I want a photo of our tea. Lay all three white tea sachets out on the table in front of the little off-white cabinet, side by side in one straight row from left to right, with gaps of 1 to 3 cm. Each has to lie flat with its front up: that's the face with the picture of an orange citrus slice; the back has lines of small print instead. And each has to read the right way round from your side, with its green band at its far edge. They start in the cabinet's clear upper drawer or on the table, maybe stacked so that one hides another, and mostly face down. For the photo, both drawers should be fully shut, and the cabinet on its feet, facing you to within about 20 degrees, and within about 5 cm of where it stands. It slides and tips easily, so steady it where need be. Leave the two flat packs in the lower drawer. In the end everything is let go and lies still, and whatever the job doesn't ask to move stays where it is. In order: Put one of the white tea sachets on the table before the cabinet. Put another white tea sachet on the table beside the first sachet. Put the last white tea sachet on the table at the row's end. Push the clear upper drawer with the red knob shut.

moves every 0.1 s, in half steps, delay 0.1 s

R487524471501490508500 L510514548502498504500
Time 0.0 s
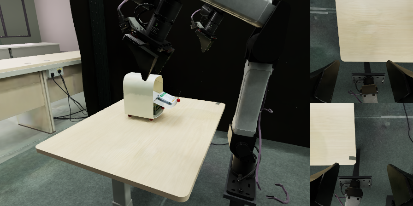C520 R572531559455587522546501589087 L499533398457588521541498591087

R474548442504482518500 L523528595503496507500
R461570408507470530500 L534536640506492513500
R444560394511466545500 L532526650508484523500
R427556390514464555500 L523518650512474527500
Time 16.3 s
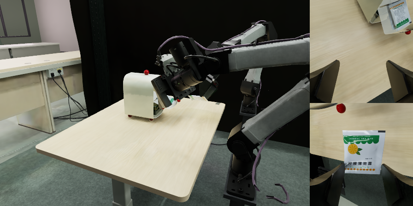C520 R554577471438578487545548575065 L514564427453551572575480563086

R570598578595482458490 L486516463470500516500
R559588574569490467490 L489504476484500507500
R546576563547494477490 L493496485492498506500
R534560553530498484490 L493494490495498504500
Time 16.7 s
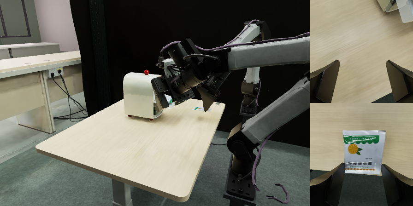C520 R560591476451586512542511590065 L512567422450558565577495563086

R535558548522500486490 L496494491
R533556540519500485490 L497492493
R532550536518500486490 L498492496
R532542536517500488490 L498494496
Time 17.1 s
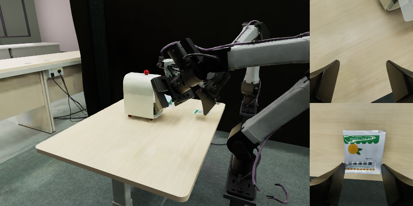C520 R560595477452586516541506591064 L512567422450559563577497563086

R532536538517500488495 L499496498
R534534537516500486500 L499496498
R533530535516500486500
R500500500500500500500 L500500500
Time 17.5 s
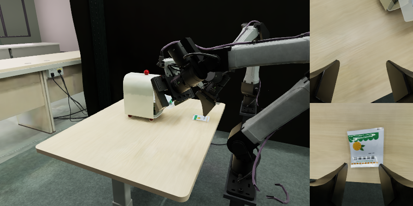C520 R560597477451586516541507591056 L512567421449559563577498564086

R500500500
R503502503
R511506510504500494500
R517510514506500493500
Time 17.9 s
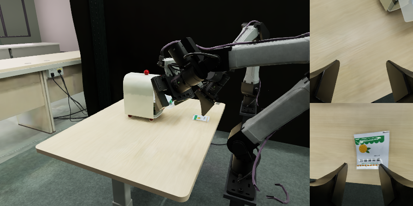C520 R557595475448584513541511591056 L512566421449558563577498564086

R520510515507500490500
R520512515507500490500
R511508530518496505520
R500504544529492520520
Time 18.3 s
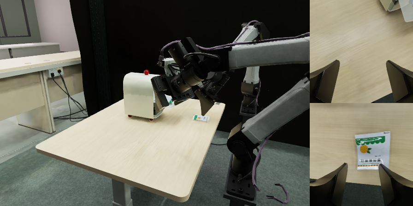C520 R557595475447584513541511591060 L512566421449558563577498564086

R496504550533490525522
R487492545528490529511
R479480527517494528506
R481478515510498522500
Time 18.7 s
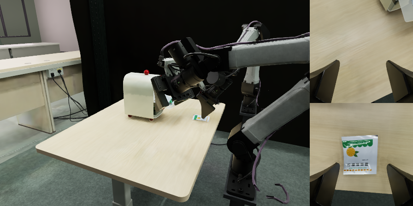C520 R558598481442578522535500594086 L512566421449558563577498564086

R487482510505500515500
R493488510502500510500
R496490511501500508500
R498490510501500508500
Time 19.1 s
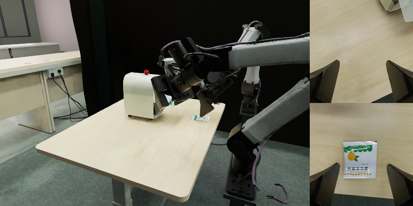C520 R556597482438575523534500594086 L512566421449558563577498564086

R500492509
R498494505
hold
hold
